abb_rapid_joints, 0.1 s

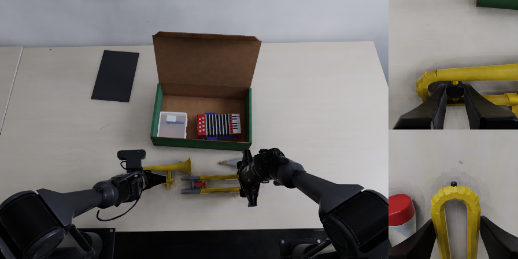R joints 32 99 -41 15 34 106, 207 -132 31, -1 16 -99, -100 -8 0, 55. L joints -42 93 -25 41 20 -86, 211 182 23, 33 3 -94, 10 -100 0, 22. Camera 9 -2 911, 39 3 -92, 5 -100 -1
T_ROB_R: MoveAbsJ [32.4,99.2,-40.9,15.4,34.1,105.8], vmax, fine, tool0;
T_ROB_R: g_MoveTo 55.0;
T_ROB_L: MoveAbsJ [-42.3,92.9,-25.4,41.2,19.6,-85.9], vmax, fine, tool0;
T_ROB_L: g_MoveTo 21.6;

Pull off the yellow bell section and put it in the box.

T_ROB_R: MoveAbsJ [32.4,94.6,-44.9,12.3,42.5,109.8], vmax, fine, tool0;
T_ROB_R: g_MoveTo 14.4;
T_ROB_L: MoveAbsJ [-42.2,92.9,-25.5,40.7,19.6,-85.3], vmax, fine, tool0;
T_ROB_L: g_MoveTo 0.0;
